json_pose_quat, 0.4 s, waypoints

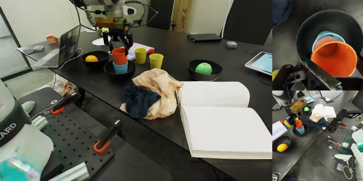R 512 209 140, 3 1 -100, -36 93 0, 78. Camera 47 -307 419, 60 53 -60, 65 -76 -2
{"arm": {"position": [0.512, 0.209, 0.140], "rotation": [0.018, -0.181, 0.983, 0.004], "gripper": 0.078}}

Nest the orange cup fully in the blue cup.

{"arm": {"position": [0.515, 0.211, 0.120], "rotation": [0.016, -0.181, 0.983, 0.006], "gripper": 0.038}}
